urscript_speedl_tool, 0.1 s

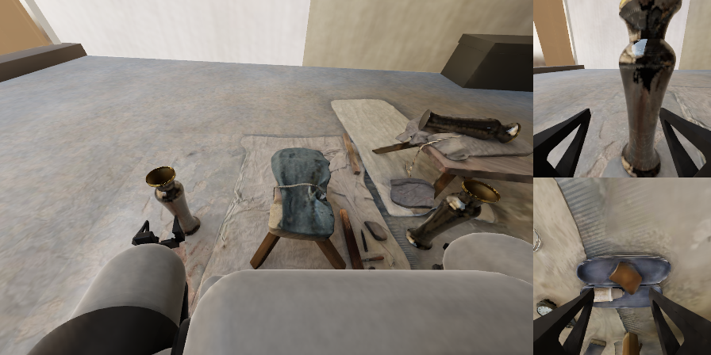R 585 683 170, -2 100 2, 95 3 -30, 72. L -354 562 338, -22 -18 96, 97 0 23, 90. Base. Camera 731, 1 71 70, 100 -1 0

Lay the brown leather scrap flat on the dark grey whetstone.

speedl(in_tool([-0.001, 0.006, 0.049, 0.02, -0.11, 0.01]), a=5) # right
rq_move(62) # right
speedl(in_tool([0.000, 0.000, 0.000, 0.00, 0.00, 0.00]), a=5) # left
rq_move(1) # left
set_base([0.000, 0.000, 0.00])
